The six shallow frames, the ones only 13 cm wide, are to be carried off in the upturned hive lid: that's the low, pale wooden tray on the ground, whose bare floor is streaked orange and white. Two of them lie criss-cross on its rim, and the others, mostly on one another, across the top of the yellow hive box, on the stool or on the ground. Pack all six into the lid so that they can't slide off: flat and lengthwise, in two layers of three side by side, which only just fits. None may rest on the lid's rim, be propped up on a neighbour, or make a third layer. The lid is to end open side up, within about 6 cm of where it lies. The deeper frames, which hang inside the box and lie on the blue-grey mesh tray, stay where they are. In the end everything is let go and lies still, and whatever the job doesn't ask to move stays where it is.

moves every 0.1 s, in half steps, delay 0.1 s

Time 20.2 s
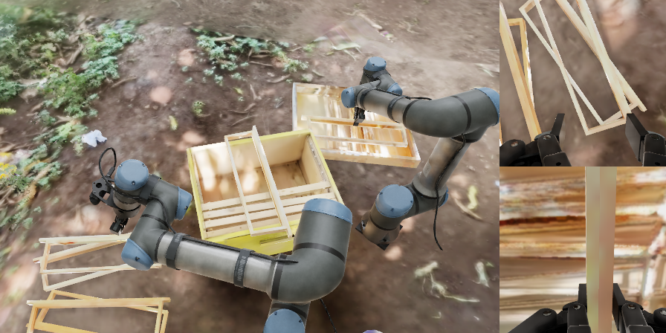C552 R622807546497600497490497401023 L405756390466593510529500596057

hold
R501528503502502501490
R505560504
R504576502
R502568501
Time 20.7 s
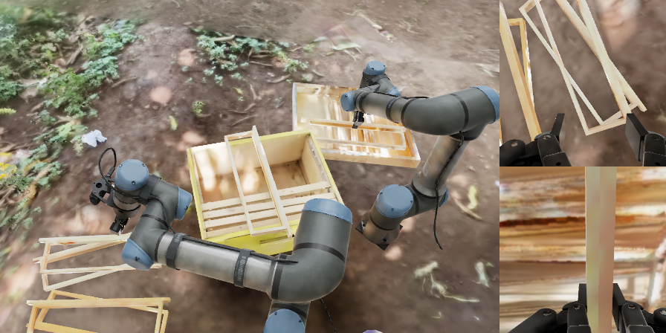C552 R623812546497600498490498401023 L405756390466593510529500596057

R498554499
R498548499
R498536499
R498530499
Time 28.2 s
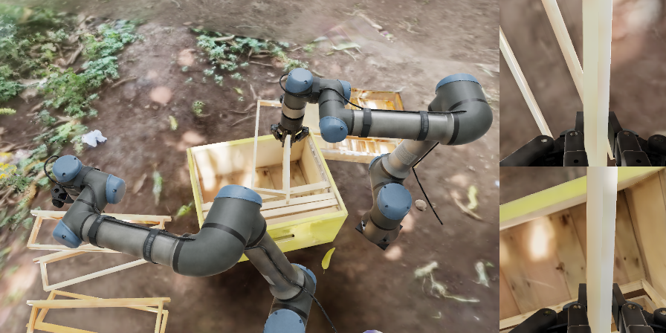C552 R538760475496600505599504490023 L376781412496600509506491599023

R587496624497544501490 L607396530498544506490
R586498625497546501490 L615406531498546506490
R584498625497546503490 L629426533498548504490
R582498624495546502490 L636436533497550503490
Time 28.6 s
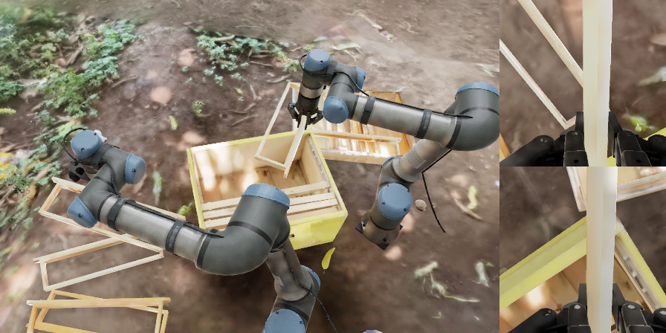C552 R552760495496600504594505466023 L392764417495600509529493595023

R584498625495548502490 L639448535497548503490
R584498625496548500490 L641454536496544505490
R587506624496548500490 L644466535498538504490
R585512623496546500490 L646474534498534504490
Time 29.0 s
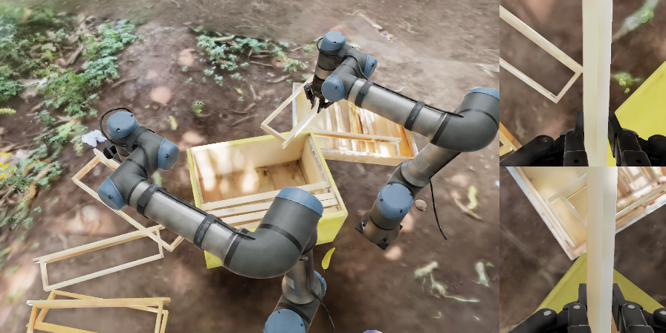C552 R570760521497600502577504436023 L421753424495600508559497581023

R586528619496546500490 L646486536497530501490
R585538616496544498490 L648494536497526503490
R588552611496542498490 L648504536497526501490
R587556608498542499490 L648506536497528503490
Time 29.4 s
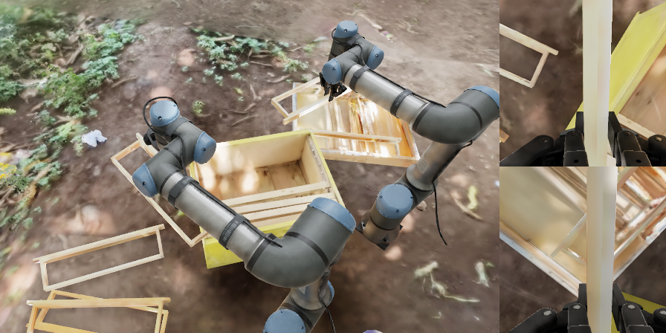C552 R584764540497600500558502419023 L444751429496600507572499569022

R588564605497542501490 L645508537497530501490
R586568604497542501490 L645508537497532503490
R585572601496542498490 L645510537499530502490
R583574600496542498490 L648510536498530504490
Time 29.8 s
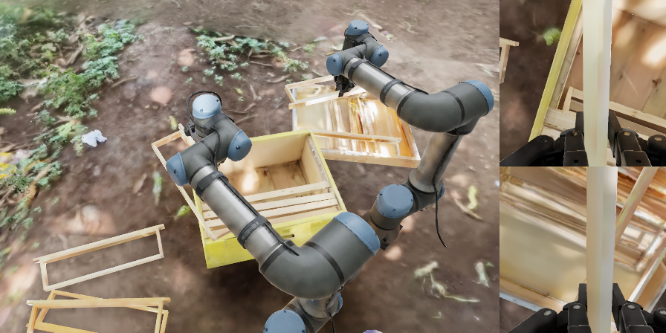C552 R600776559497600499535500406023 L471752436496600505583501555022

R584578599498542499490 L648512536499528502490
R585582597498540499490 L648514536497530501490
R579586590498538499490 L641522536497528501490
R576590587498536499490 L639530535497528501490
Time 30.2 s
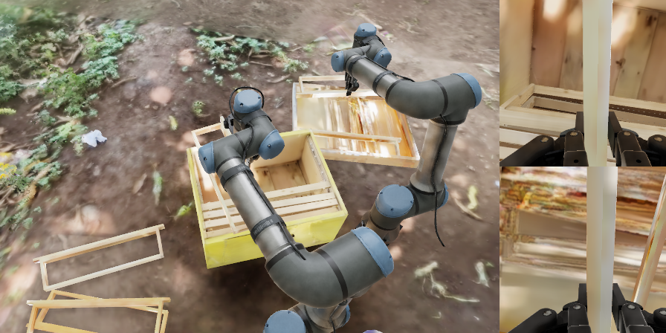C552 R617792579497600498506498400023 L501755443495600505593503536022

R556586563498528499490 L604544527499520502490
R537578542498518499490 L570552519500514500490
R515544517500506500490 L527536507
R508518508 L514516504
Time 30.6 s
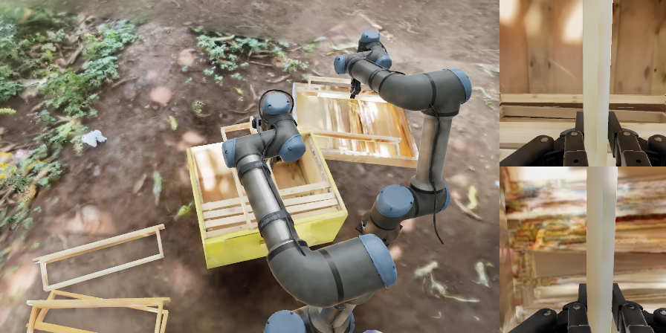C552 R626806589497600497490497401023 L519762448495600505597503525022

hold
hold
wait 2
R497528503 L502516501499500502490
R493558506 L503534499
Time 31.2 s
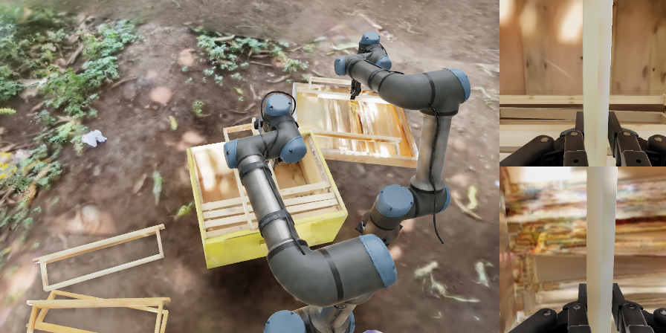C552 R627808590497600498490497401023 L520764448495600505597503524022

R494578504 L501542498
R496572500 L500536500
R496558498 L500526500
R496550498 L500524500
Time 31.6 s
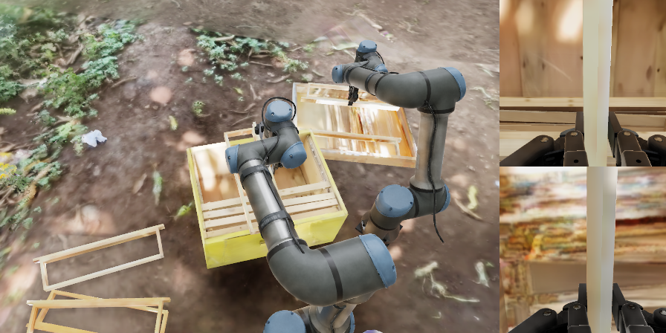C552 R626819591497600498490498401023 L520770448495600505597504524022

R496540498 L500518500
R499536497 L499516502
R499528497 L500508500
R499524497 L500506500
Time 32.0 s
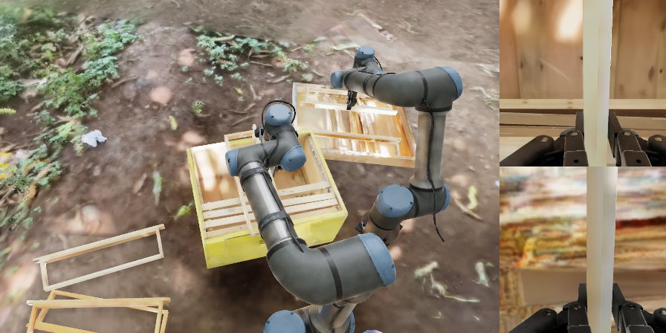C552 R626826591497600498490498401023 L520773448495600505597504524022

R498514499
R498510499
R498506499
R498504499
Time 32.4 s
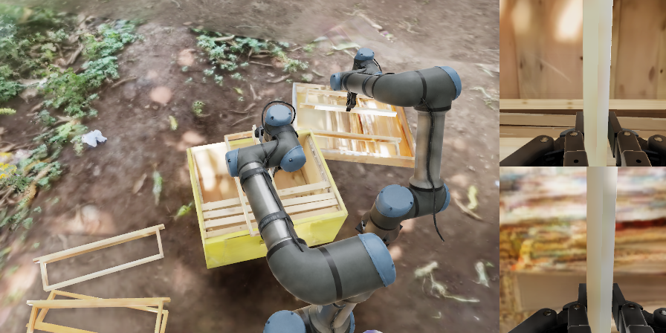C552 R626828590497600498490498401023 L520774448495600505597504524022

R498504499
R498504499
hold
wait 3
R500500500500500500514 L500500500497500501514
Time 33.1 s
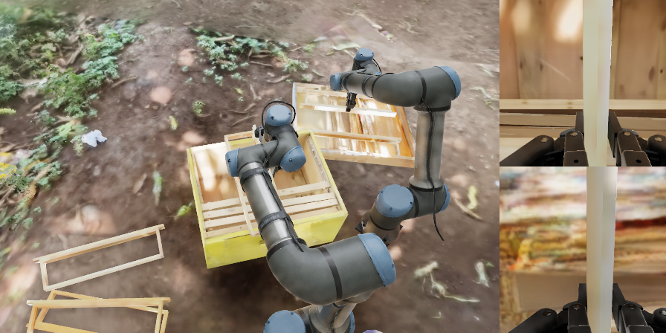C552 R626828590497600498490497401023 L520774448495600505597504524023

R500500500500500500514 L500500500497500501514
R500476500500500500514 L500476500498500499514
R500452500500500500506 L498452499500500500507
R484414480500490500500 L467424495500492500500
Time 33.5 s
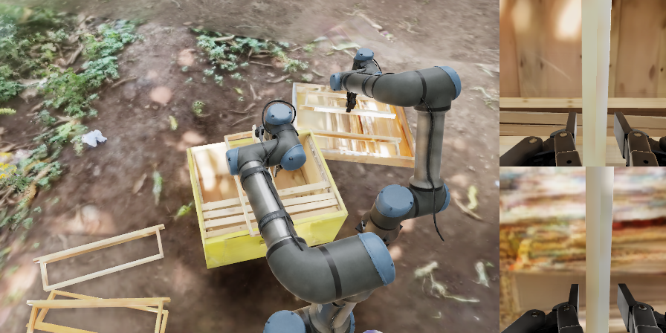C552 R626827590497600497490497401037 L520772448495600503597504524036

R467396460502482501500 L438416487502484501500
R443396428504468502519 L394436479503470499520
R432412410504462502519 L373462472503464499520
R421424395502456501517 L355488467501458498519
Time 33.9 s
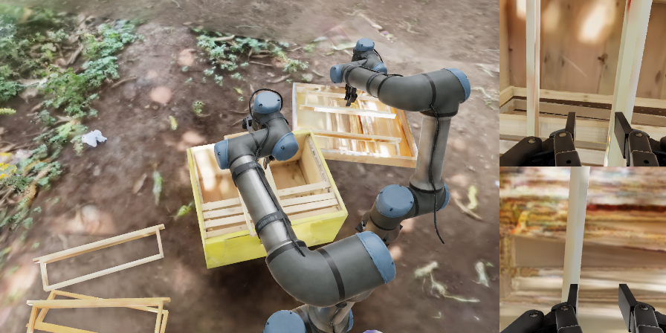C552 R619810582497600498503498400045 L507760445494600504593504536043

R419428394502456501505 L356494465503458499507
R420432392503454499500 L356502465503458497500
R420434392504454500500 L356504465503458499500
R420436392504454502500 L357512463501458498500
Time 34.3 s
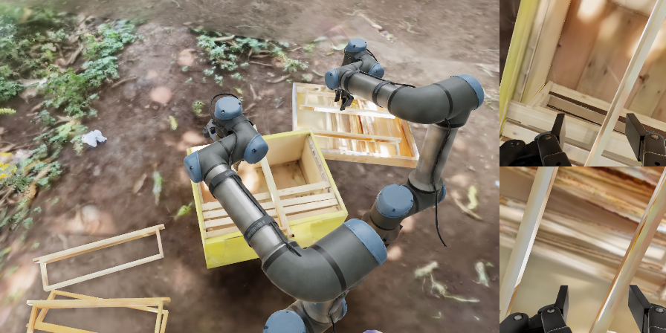C552 R604797562498600499531499405056 L481759439495600504581502559057

R420436392504456502500 L355512463501458498500
R418438391502456501500 L356520461501460498500
R419438390503456499500 L358524462501460498500
R420438390502458501500 L361538463501460498500
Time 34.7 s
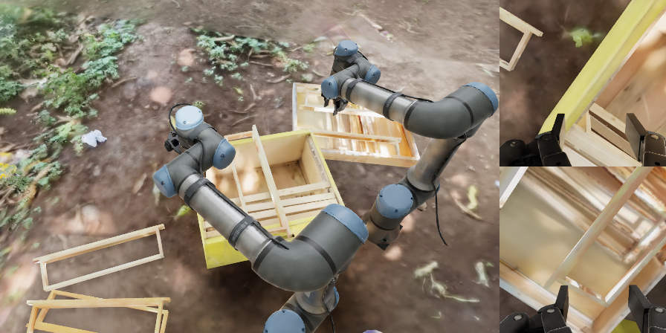C552 R588786542497600500557501418056 L455762432495600503563501578057

R420438390504460502500 L363544464503460499500
R420438390504460502500 L367554465503460499500
R421440389504460500500 L368556468501462498500
R421444389504458500500 L368560468502460496500
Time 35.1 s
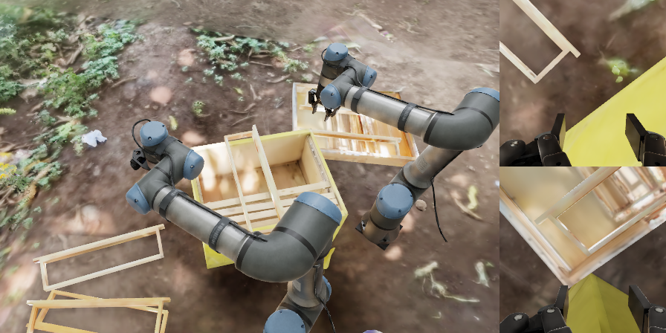C552 R575776525497600501574503433056 L433769426495600503544499590057

R419446388506456500500 L368562468501460498500
R416452386506454500500 L367562465503460499500
R416458384506454500500 L369562466501460498500
R416462384504456500500 L368562464501460498500
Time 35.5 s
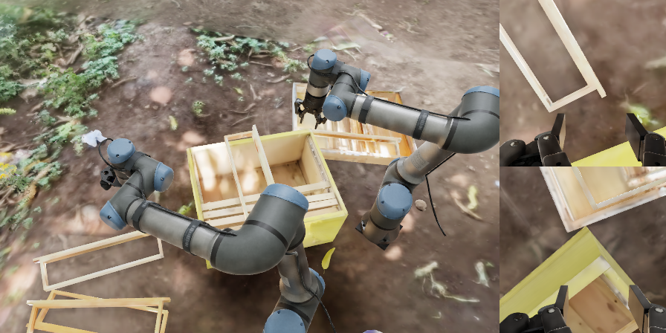C552 R558766501497600503591504459056 L406782419496600503517498599057

R417462382504458500500 L369564466501458498500
R415462382503458497500 L371566465501460498500
R415464382503458499500 L373568466501460498500
R415468384503458499500 L377574468501462498500
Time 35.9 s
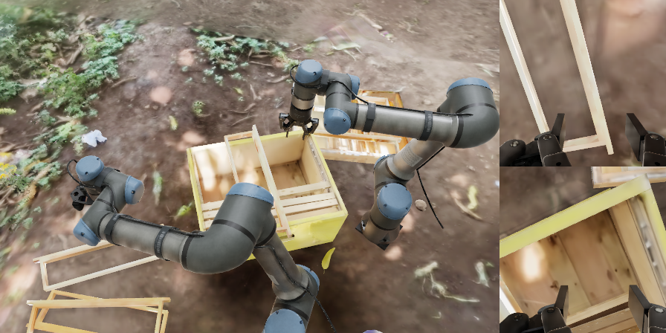C552 R543759479497600505599504486056 L382794413496600503491497600057

R416470384503460499500 L381578469503462499500
R416478384503460497500 L414576477501474498500
R416484384503460497500 L443570485500482500500
R436508410503470499500 L477540492500494500500
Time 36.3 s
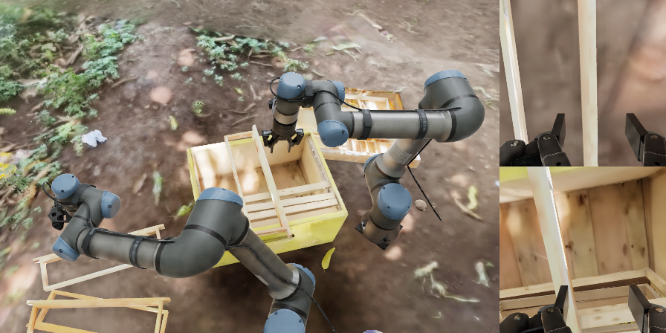C552 R527754458496600505599503512056 L363808408496600503471496596057

R457526438503478499500 L489516495
R480526474500490500500
R491512490
hold
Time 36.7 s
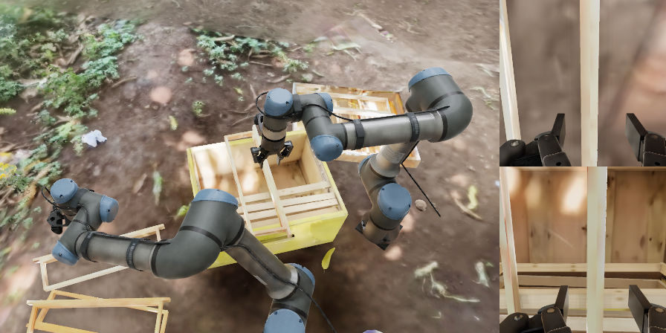C552 R520757447496600506597502524056 L361811408496600503469496595057

hold
hold
R503530499 L500532500
R503558499 L499566502503498499500
R503568499 L499582502
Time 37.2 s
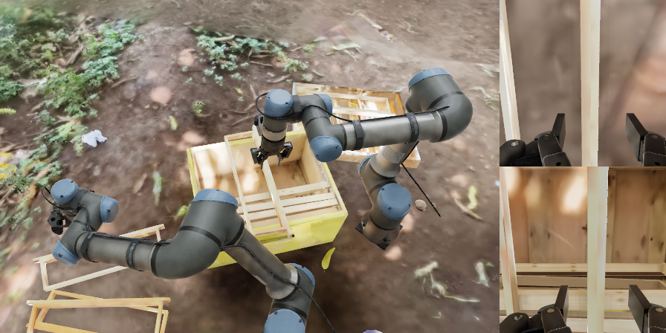C552 R520761447496600506597502524056 L361814408496600503469496595056

R501556498 L500572500
R501544498 L500552500
R501538498 L503542499
R500526500500502500488 L500530500500500500488
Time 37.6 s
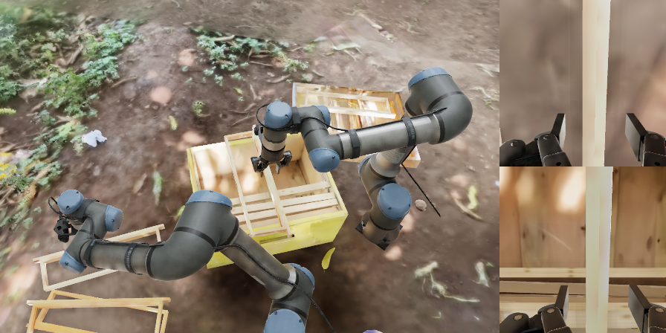C552 R520771447496600506597502524056 L361826408496600504468495595056

R500520500500502500488 L502526501500500500488
R500510500500500500460 L500516500500500500460
R500506500500500500460 L502510501500500500460
R498502499500500500460 L500504500500500500460
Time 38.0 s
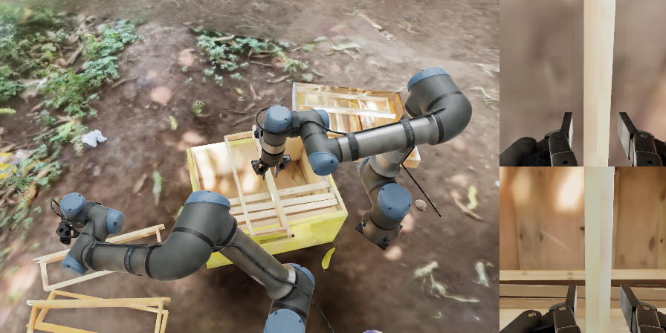C552 R520774447496600506597502524033 L361829408496600504468495595036

R498502499500500500475 L500504500500500500473
R503498499501500498478 L500504500500500500478
R500496500500500500478 L502504501500500500478
R500500500500500500478 L500500500500500500478
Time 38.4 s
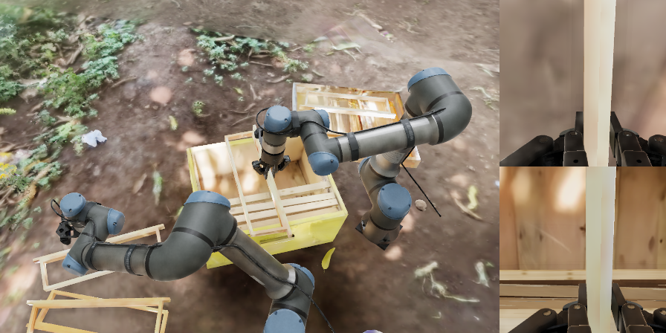C552 R520774447496600506597502524023 L361829408496600504468495595023

R500500500
L500498500
hold
hold
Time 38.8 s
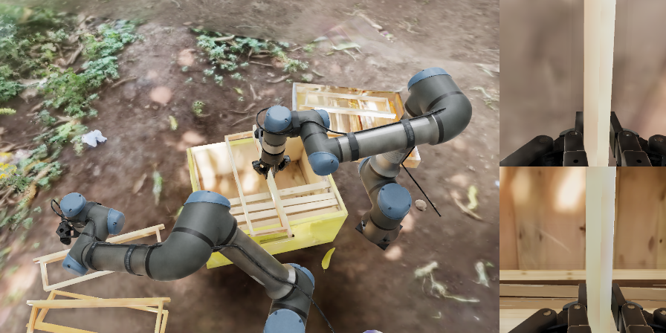C552 R520774447497600506597502524023 L361829408496600504468495595023

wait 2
R500476500 L500476500
R500454500 L500456500
R518430525499512502490 L510414502499510502490
R540424549499522502490 L522388505499518502490
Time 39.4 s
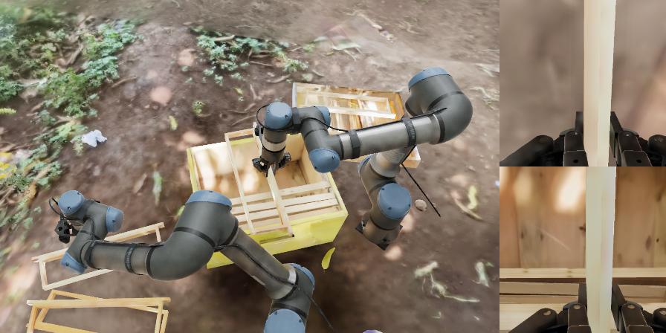C552 R521769448497600506597502523023 L362825408497600504468495595023

R569440588497540503490 L544364510499536502490
R586460606497548503490 L558362512499544502490
R597484619497556503490 L574362516498554504490
R598488617497556503490 L577366517498554504490
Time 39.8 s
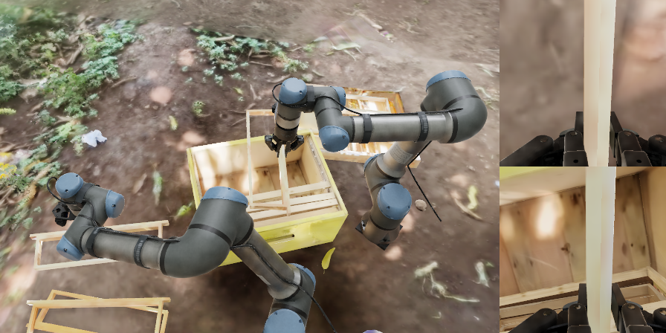C552 R533760463496600505600504499023 L370802409496600504490496599023

R597494619495556502490 L585372519498556504490
R599494620495556502490 L588374518498556504490
R599496620495556502490 L596378523498556504490
R600496618497556503490 L604388527499554502490
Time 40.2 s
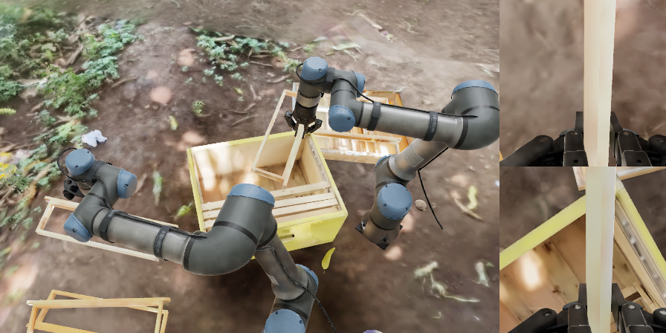C552 R551758485497600503593504463023 L385778412496600504525497597023

R599496620497556501490 L613400530499546502490
R597494619497556501490 L620412534498542504490
R596498621495556502490 L633436539498534504490
R597504619495556502490 L641454540499530502490
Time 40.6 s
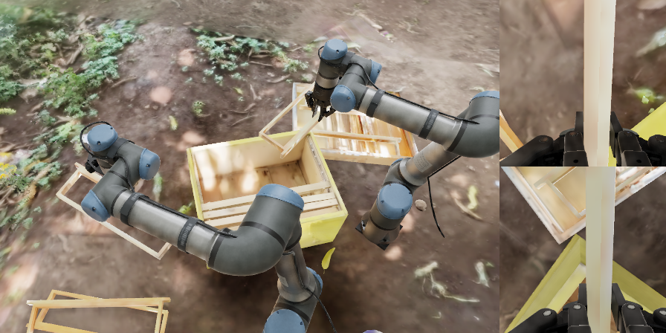C552 R570758507497600503574504433023 L406761418496600505552498585023

R597520615495556502490 L648474536500524500490
R599532611496556500490 L649484533499526502490
R599554600496552500490 L652492532499528502490
R598568596496550500490 L652494530499530502490
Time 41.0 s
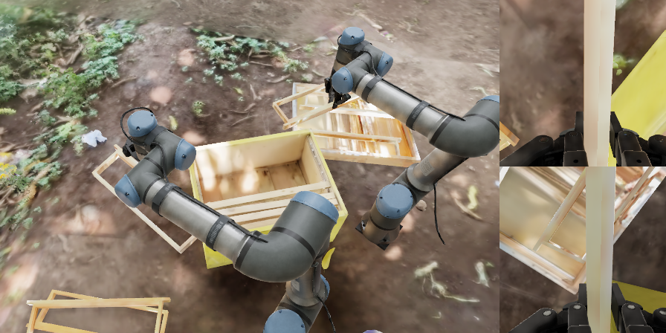C552 R588762528497600500546502411023 L433756425496600505566499575023

R598586583496546500490 L652496532499530502490
R597594578496546500490 L650498531499530502490
R594602570496542498490 L648496534499530502490
R590606569496542498490 L648496536499530502490
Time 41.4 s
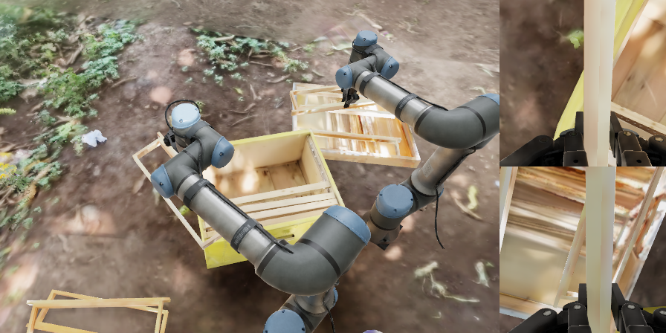C552 R604775542496600499521500402023 L457755430495600505578500563023

R584612559496536498490 L649498539499530502490
R581616556498534499490 L650500540499530502490
R556604537498524499490 L648502541499530502490
R536590524498516499490 L647504543499530502490
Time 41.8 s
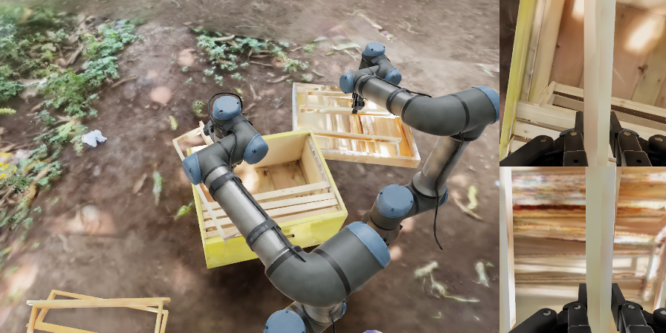C552 R621798554497600498495498400023 L487755438495600505589502545023

R511550509500506500490 L643512543499528502490
R507522505 L643520543499528502490
L606534532499520502490
L573548522499514502490
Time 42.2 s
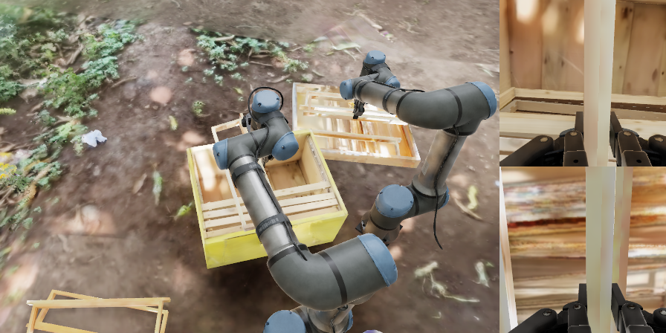C552 R624807556497600498490498401023 L511756445495600506595503530023

L529536508499506502490
L514516504
hold
hold
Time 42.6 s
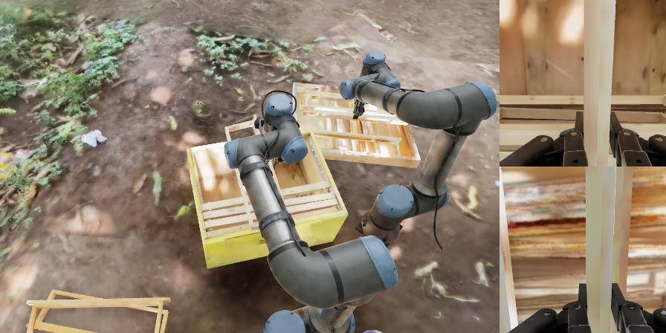C552 R624807556497600498490498401023 L520762448495600506597504524023

hold
R500530500 L500518500499500497490
R502560501 L498536499
R501578498 L498544499
R501570498 L498538499
R499558497 L500528500
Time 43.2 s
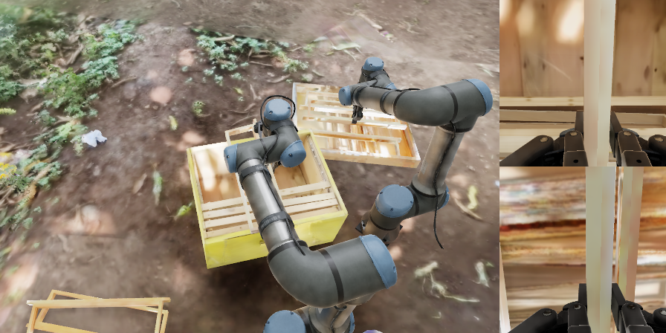C552 R624816556497600499490498401023 L519768447496600505597503524023

R498550499 L500526500
R498538499 L500520500
R498532499 L499518502
R499526497 L499510502
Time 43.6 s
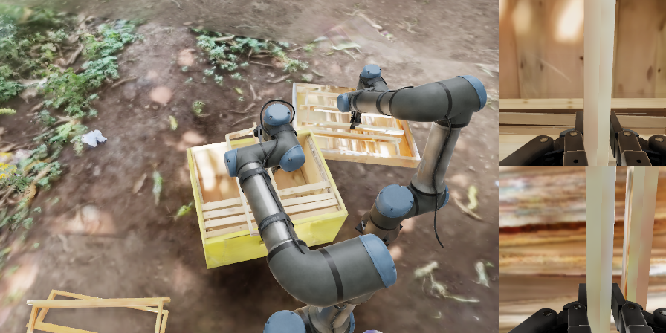C552 R624824556497600499490498401023 L520772447496600505597503524023

R499522497 L500506500
R499514497
R498508499
R498504499
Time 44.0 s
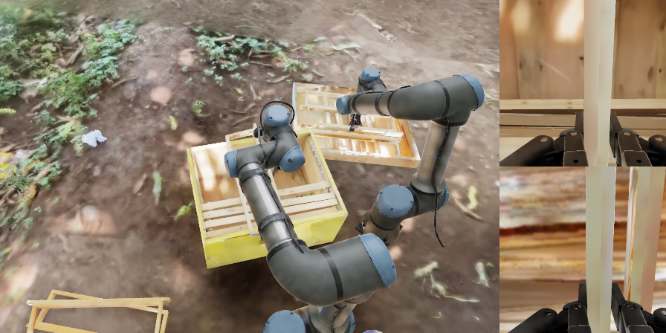C552 R624827556497600498490498401023 L519773447496600505597503524023

R498504499
hold
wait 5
R500500500498500499514 L500500500500498500514
R500498500498500499509 L500498500500498500514
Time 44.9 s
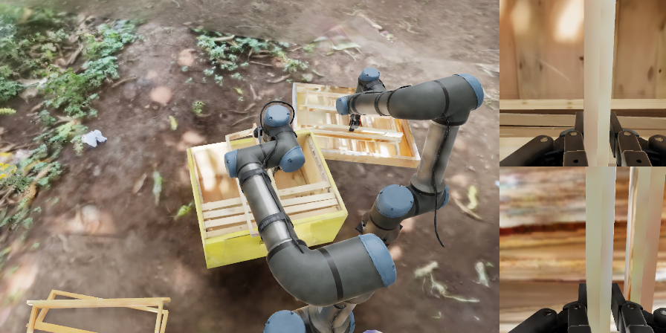C552 R624827556497600498490498401023 L519773447496600505597503524023

R500474500500500500509 L500474500500500500514
R500450500 L500450500500500500507
R484410482502490501500 L470424483500494500500
R467390464500480500500 L439420464500484500500
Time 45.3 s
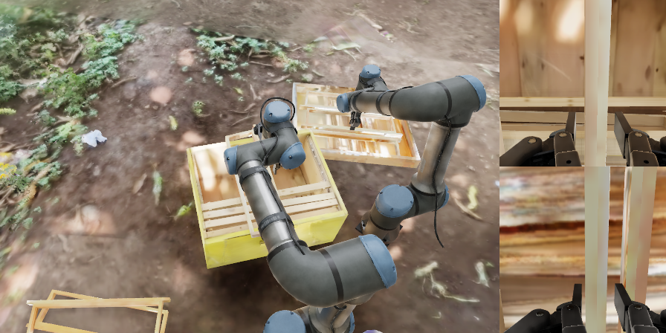C552 R624824556497600498490498401031 L520769447496600505597503524037

R441384438502464501525 L398444437503476499520
R428394424502456501525 L381472426503472499520
R418404411504448502522 L370498417503470497519
R417408408504448502510 L372502418501468498507
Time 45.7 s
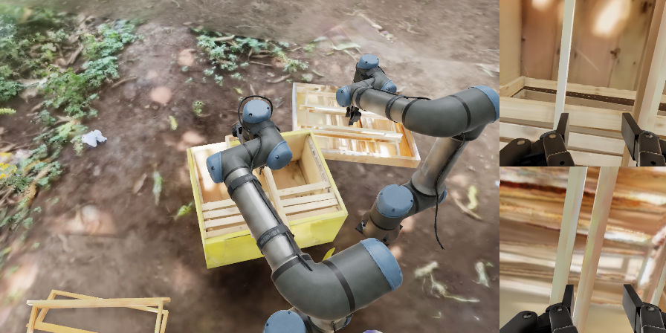C552 R613802545497600498513499401051 L501759436496600506592502539053

R416414406504448502500 L373508416503468497500
R414416405502448501500 L371510415503468499500
R415418403502448501500 L371512415503468497500
R412418404502448501500 L373514416501468498500
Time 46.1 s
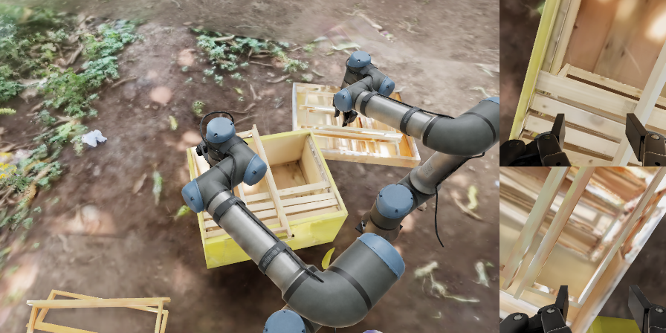C552 R597786528497600499545500411056 L477760420496600507582500557057

R411420402504450502500 L375524417503466497500
R409422403504450502500 L375532417503466497500
R409426401504450502500 L376544419503464497500
R408430400504450500500 L379550423502466496500
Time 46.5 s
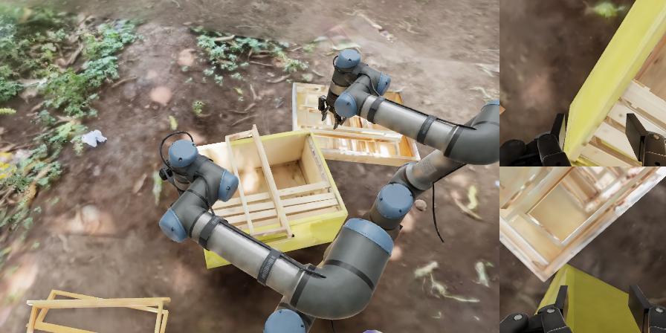C552 R581772510496600500571502429056 L454764405496600508568497573057

R407440398504450500500 L379556421502466496500
R405446395506450500500 L379556421503466497500
R402456393504450500500 L380556419503466497500
R397460394504450500500 L382558420502466496500
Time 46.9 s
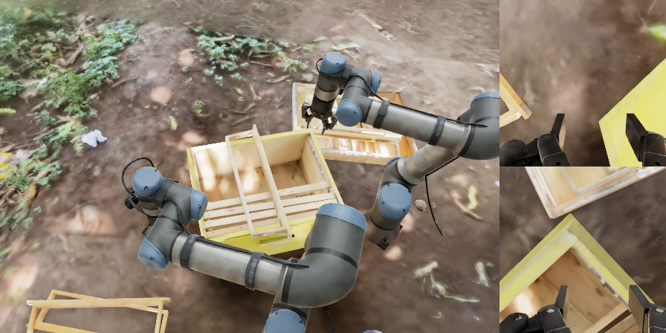C552 R563762491496600501589504456056 L432774390495600508551495586057

R395466395504450500500 L382558420502466496500
R395468395504452500500 L379556421502466496500
R395472393505452498500 L380556419502468496500
R395474393503452497500 L380556419502468496500
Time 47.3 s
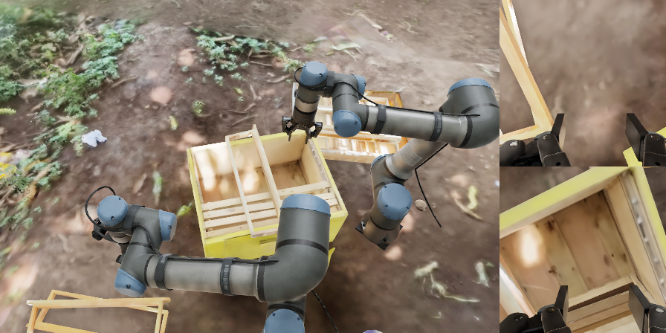C552 R544755471495600503599505486056 L410784376496600509531493595057

R397482394503452497500 L382560420502468496500
R398488396503452499500 L381562422503466497500
R422514422503464499500 L385568423502468496500
R445532446503474499500 L389572425501470498500
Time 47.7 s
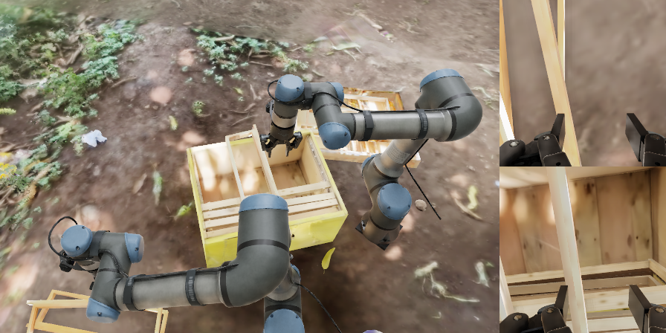C552 R525753452495600504599504516056 L388795361496600509511491599057

R477530477501490498500 L418572443501478498500
R491512490 L445568461501484498500
L476542485501494498500
L490518493
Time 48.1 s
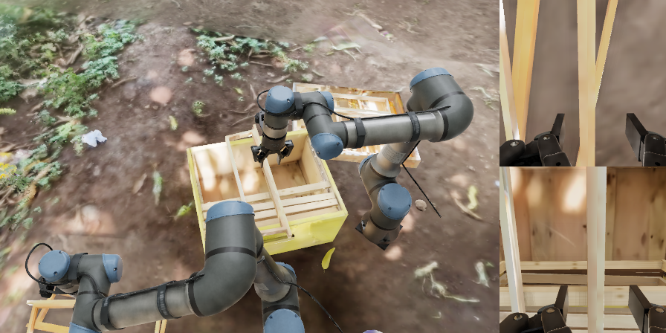C552 R520756447496600504597503523056 L375807351496600509498491600057

hold
hold
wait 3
R499532502 L496532505
R498566504502498501500 L494564508501498503500
